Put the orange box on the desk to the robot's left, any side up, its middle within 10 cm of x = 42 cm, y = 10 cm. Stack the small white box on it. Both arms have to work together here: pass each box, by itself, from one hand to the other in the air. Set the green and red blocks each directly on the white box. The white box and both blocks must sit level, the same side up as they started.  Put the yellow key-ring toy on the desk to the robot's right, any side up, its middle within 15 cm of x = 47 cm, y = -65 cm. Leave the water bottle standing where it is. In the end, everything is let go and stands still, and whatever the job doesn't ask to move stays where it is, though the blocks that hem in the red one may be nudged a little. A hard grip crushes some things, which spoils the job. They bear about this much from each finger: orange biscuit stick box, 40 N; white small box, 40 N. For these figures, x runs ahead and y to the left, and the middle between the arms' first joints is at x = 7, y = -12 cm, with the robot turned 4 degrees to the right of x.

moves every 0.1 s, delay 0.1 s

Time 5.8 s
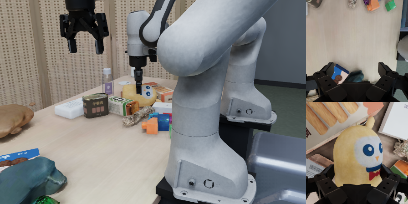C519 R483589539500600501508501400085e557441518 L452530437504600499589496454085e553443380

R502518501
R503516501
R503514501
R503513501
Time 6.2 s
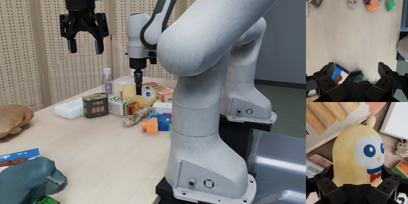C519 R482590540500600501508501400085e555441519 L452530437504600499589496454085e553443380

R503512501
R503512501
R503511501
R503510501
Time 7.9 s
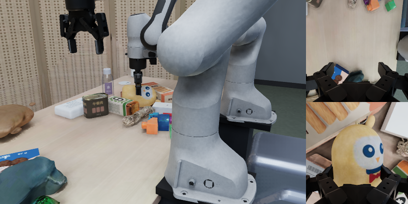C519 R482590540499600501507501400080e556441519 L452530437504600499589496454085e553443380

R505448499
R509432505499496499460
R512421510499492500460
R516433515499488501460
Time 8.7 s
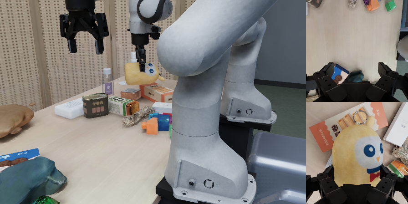C519 R486565548500600503519503402078e574436506 L452530437504600499589496454085e553443380

R512493499496494500490
R510492498497495501490
R510490498497495501490
R510489499497494501490
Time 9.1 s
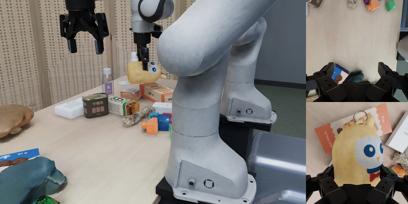C519 R488565551501600503525502403078e575436506 L452530437504600499589496454085e553443380

R511488500497494501490
R511487501497495501490
R510488498497496501490
R508489496497497501490
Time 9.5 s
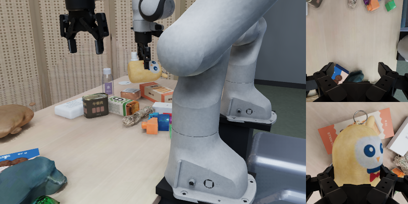C519 R489564553501600502529502404078e575436506 L452530437504600499589496454085e553443380

R507491494497498501490
R506492493497498501490
R506492493497498501490
R506492493497498501490
R506492493497498501490
R506492493497498501490
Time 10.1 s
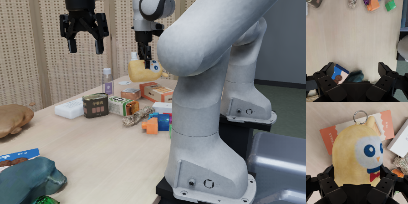C519 R489564553501600502530502405078e576436506 L452530437504600499589496454085e553443380

R505492494
R504494495
R503497497
R502500498
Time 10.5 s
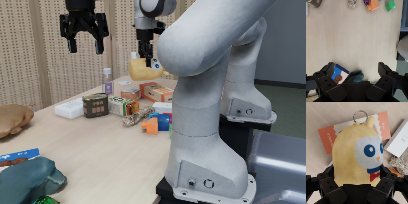C519 R490562552501600500531500405078e578436504 L452530437504600499589496454085e553443380

R501502499
R500503499
R499502499
R498502500
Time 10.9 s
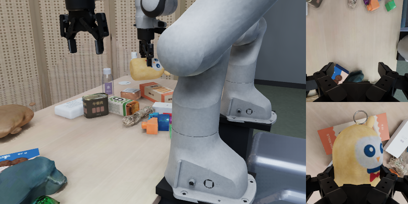C519 R491561551500600500532500405078e579436503 L452530437504600499589496454085e553443380

R498501500
R498501500
R498501500
R498501500
R498501500
R500501505500496500490
R503501511500492500490
R508501521500485500490
R511501528500480500490
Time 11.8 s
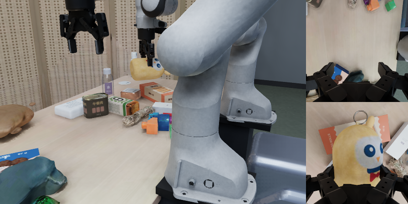C519 R492561553500600500536500407078e579436503 L452530437504600499589496454085e553443380

R514501534501476500490
R515502537501474500490
R515502538502473499490
R515502539502473499490
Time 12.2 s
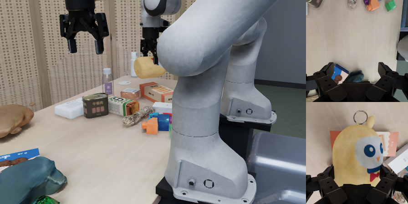C519 R497561561499600498557499418078e580435505 L452530437504600499589496454085e553443380

R514503540503473498490
R513503541503472498490
R513503543503472498490
R512504544503472498490
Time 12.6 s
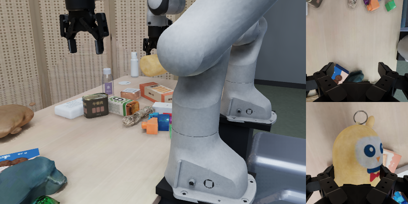C519 R503560571497600498580501440078e581435507 L452530437504600499589496454085e553443380

R512505545503472497490
R512506545503472497490
R512507545503472496490
R513507545503472496490
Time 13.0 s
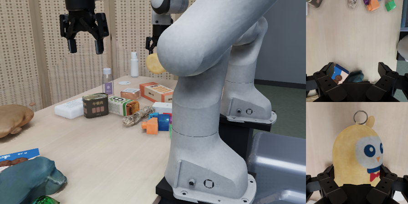C519 R507560580496600498592503461078e581436510 L452530437504600499589496454085e553443380

R513507545503472496490
R513507546502472496490
R514507546502472496490
R515507547502472496490
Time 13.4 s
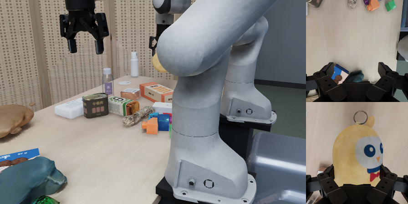C519 R512560591496600499599504489078e579436514 L452530437504600499589496454085e553443380

R515517546502477495490
R515526545502482495490
R513534543502486495490
R510543541502491496490
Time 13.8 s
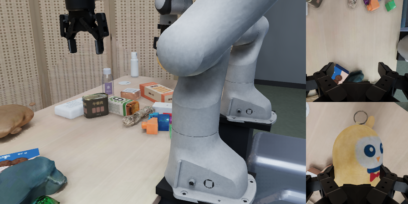C519 R517562601497600499599503512078e576437519 L452530437504600499589496454085e553443380

R507549537502495496490
R505550533501498497490
R501553527
R499555523
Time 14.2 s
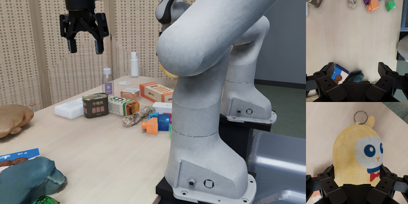C519 R521573609499600499599501517077e569440528 L452530437504600499589496454085e553443380

R497542518
R495539514
R493535511
R492526509
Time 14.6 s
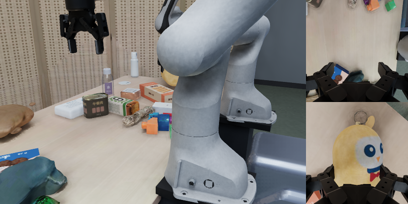C519 R523585612500600499599500517077e562444535 L452530437504600499589496454085e553443380

R493519508
R493512508
R493508508
R493507508
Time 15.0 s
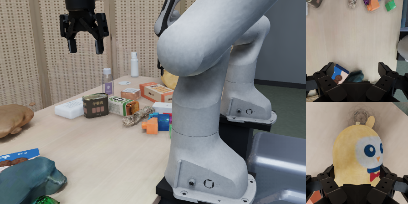C519 R523589612501600499599500517077e560446538 L452530437504600499589496454085e553443380

R494507507
R494507507501499500514
R494508506501499500507
R494508506501500500507
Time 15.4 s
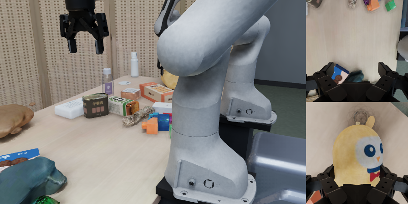C519 R523589612500600499598500517081e560446538 L452530437504600499589496454085e553443380

R494508506
R494508506
R494508506
R494508506
R495508506
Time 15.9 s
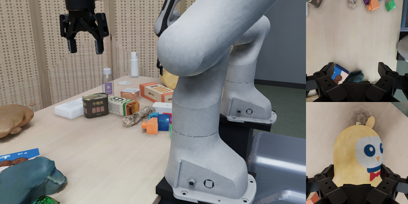C519 R522589613500600500598500518084e559446538 L452530437504600499589496454085e553443380

R496507505
R498507503
R499505502
R500493500
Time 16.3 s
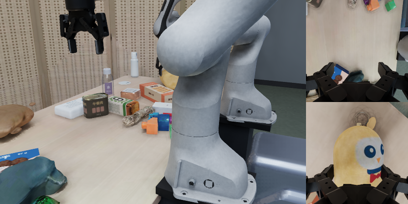C519 R521589614500600500598500518084e559446539 L452530437504600499589496454085e553443380

R500481500
R500459498
R501440495499500499500
R500437480498497497500
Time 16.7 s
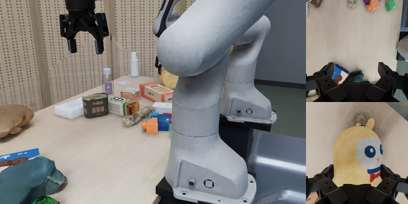C519 R519585615499600500598501518084e560445537 L452530437504600499589496454085e553443380

R499441466498495495500
R499454457498494494500
R497472448497493492500
R497486443497492491500
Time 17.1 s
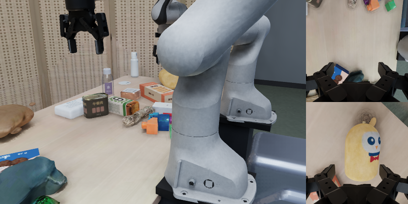C519 R517572610501600497598499522084e566441530 L452530437504600499589496454085e553443380

R498493441497492490500
R499495441497492490500
R500494442498491490500
R501492444498491490500
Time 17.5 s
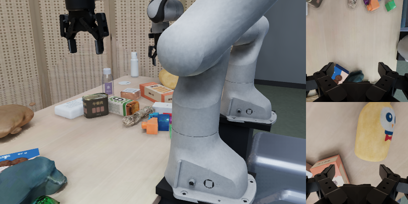C519 R512571595508599493595494530084e567439525 L452530437504600499589496454085e553443380

R502490445498491490500
R502489446498491490500
R502489447499491490500
R503491448499491490500
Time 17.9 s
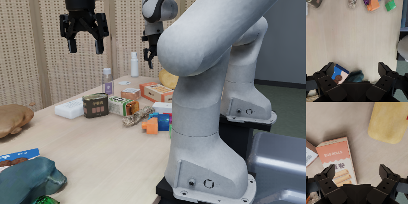C519 R507571580516598489591489540084e567438521 L452530437504600499589496454085e553443380

R503493449500491490500
R504494450500491490500
R508494465501494493500
R510503474501495494500
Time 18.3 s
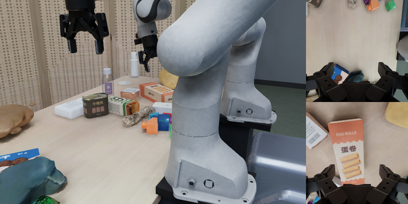C519 R503571565524596487586485548084e566438518 L452530437504600499589496454085e553443380

R512510482502497495500
R513515485502497495500
R510517486502498495500
R508517488502498495500
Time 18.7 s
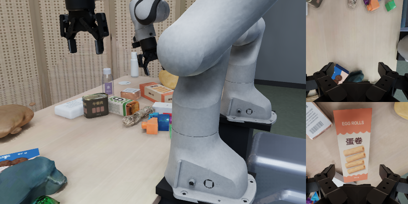C519 R503574559527595486584483552084e565438518 L452530437504600499589496454085e553443380

R507516493502498496500
R507514497503499497500
R507512499503499498500
R508511500503499498500
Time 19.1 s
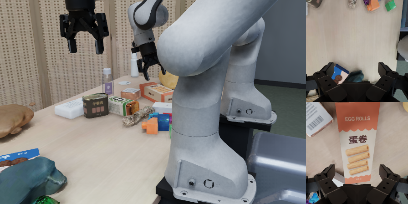C519 R503578557529595486583483553084e562439519 L452530437504600499589496454085e553443380

R509510500503499498500
R509510500503499497500
R509507500504499497500
R509505500504499497500
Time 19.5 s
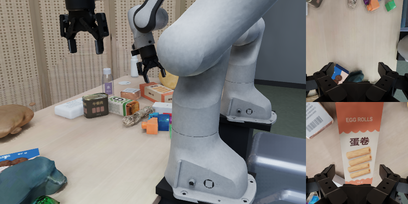C519 R503581557529595486583483553084e560440520 L452530437504600499589496454085e553443380

R509502501504499498500
R508500501504499498500
R509499501504499498500
R509499501504499498500
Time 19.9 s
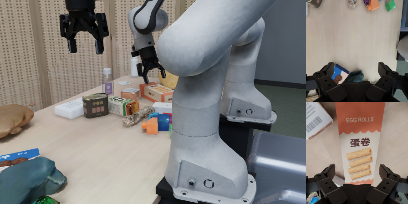C519 R503582557529595486583483552084e559440521 L452530437504600499589496454085e553443380

R509499501504499498500
R509499500504499498500
R509499500504499497500
R510499500504499497500
R510499500504499497500
R510499500504499497500
R510499500504499497500
R510499500504499497500
R508499499503499498500
R506498499
R504497501
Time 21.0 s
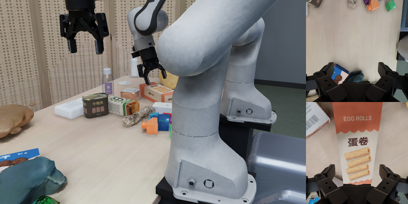C519 R504582556531594488583479553084e559440521 L452530437504600499589496454085e553443380

R503496502
R503496503
R503496503
R503496503
R503496503
R503496502
R502496501
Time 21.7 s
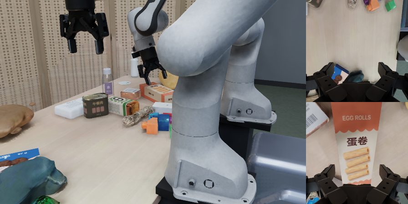C519 R505582557531594489582479552084e560440520 L452530437504600499589496454085e553443380

R502497499
R501498499
hold
hold
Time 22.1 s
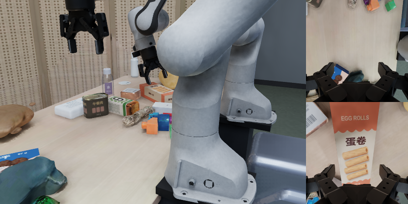C519 R505582557531594489583479552084e560440520 L452530437504600499589496454085e553443380

hold
R500505499
R500512499
R499518499
R499523499
R498526500
R498527501
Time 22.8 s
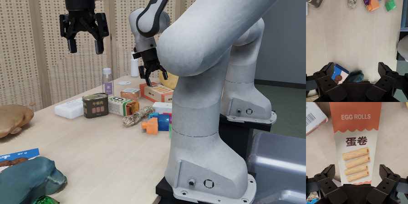C519 R505585556530595490583480553084e559440521 L452530437504600499589496454085e553443380

R500522503499501499500
R502517505498501500500
R504512506
R504508507497500502500
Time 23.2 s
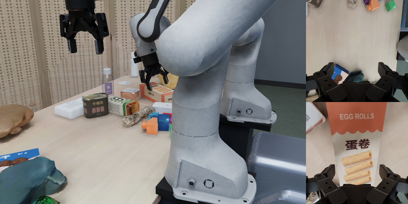C519 R506589556530595489583480552084e557442523 L452530437504600499589496454085e553443380

R503508505496499504500
R502508504495499506500
R501509502493500507500
R501508500492501508500
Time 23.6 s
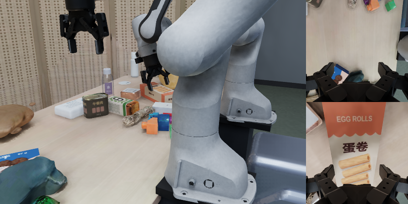C519 R507590558528595489583482553084e557442523 L452530437504600499589496454085e553443380

R501507500492501509500
R500507500492501509500
R500508499493500508500
R500508499493500508500
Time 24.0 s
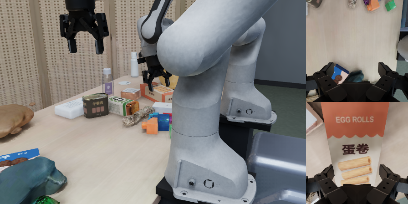C519 R508592558521597484584491554084e557442524 L452530437504600499589496454085e553443380

R499510498494501506500
R498511498495501505500
R497510498496501503500
R496512497496500503500
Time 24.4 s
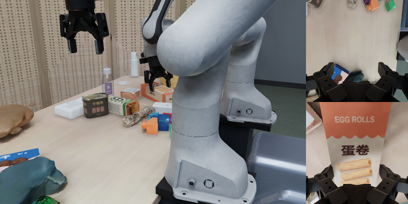C519 R509593559516597482584496554084e558442525 L452530437504600499589496454085e553443380

R496515497496500503500
R496515497496501503500
R496513498496501502500
R495511498496501502500
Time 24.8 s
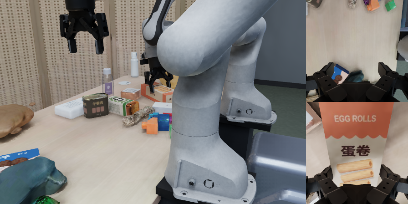C519 R509595558516597482584497554084e557442525 L452530437504600499589496454085e553443380

R495508499496501502500
R494507499496501502500
R494507499496501502500
R494507499496501502500
R494507499496501502500
R494507499496500502500
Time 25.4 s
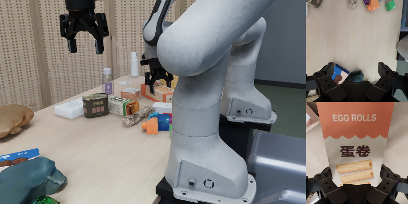C519 R509595558516597481584497554084e557442526 L452530437504600499589496454085e553443380

R495507500497500502500
R495506501
R495504501
R495502501
